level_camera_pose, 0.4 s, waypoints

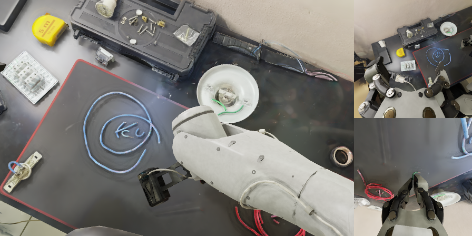R 41 907 154, -1 100 1, -42 -1 91, 2. L -331 667 334, 61 57 55, 66 1 -75, 121. Camera 955, 0 96 28, 100 0 0
R510727289499600501458499591002 L417667334561557555566501425121

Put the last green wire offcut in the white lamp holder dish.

R522722305500600506449495586000
